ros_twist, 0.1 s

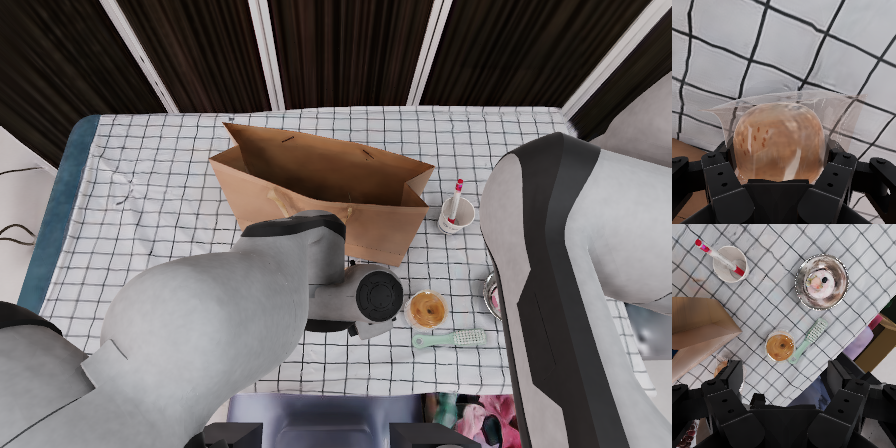R 367 -288 349, 0 0 -100, -76 -66 0, 75. L 389 -56 31, 27 9 -96, -34 94 -1, 67. Camera 203 -24 842, 38 0 -93, 0 -100 0

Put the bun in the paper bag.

right_twist: {linear: {x: 0.000, y: 0.000, z: 0.000}, angular: {x: 0.00, y: 0.00, z: 0.00}}
right_gripper: {position: 0.075}
left_twist: {linear: {x: -0.140, y: 0.027, z: 0.154}, angular: {x: -0.17, y: -0.01, z: 0.98}}
left_gripper: {position: 0.067}
